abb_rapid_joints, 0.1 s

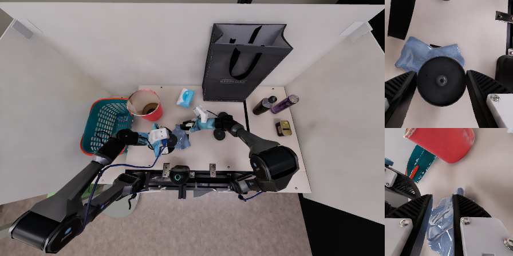R joints 18 106 -52 90 54 -83, 303 29 95, 9 89 -44, 62 -40 -68, 29. L joints -15 74 -41 -42 53 86, 211 96 99, 10 -59 -80, -98 -20 3, 72. Camera 110 -25 690, 28 0 -96, 1 -100 0
T_ROB_R: MoveAbsJ [18.4,105.7,-52.4,89.5,54.1,-83.1], vmax, fine, tool0;
T_ROB_R: g_MoveTo 29.3;
T_ROB_L: MoveAbsJ [-15.2,73.6,-40.6,-42.2,52.7,86.0], vmax, fine, tool0;
T_ROB_L: g_MoveTo 72.3;

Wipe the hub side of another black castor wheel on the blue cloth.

T_ROB_R: MoveAbsJ [17.8,107.1,-50.8,90.6,53.7,-86.8], vmax, fine, tool0;
T_ROB_R: g_MoveTo 27.8;
T_ROB_L: MoveAbsJ [-16.4,74.9,-39.7,-40.8,50.9,87.4], vmax, fine, tool0;
T_ROB_L: g_MoveTo 54.9;
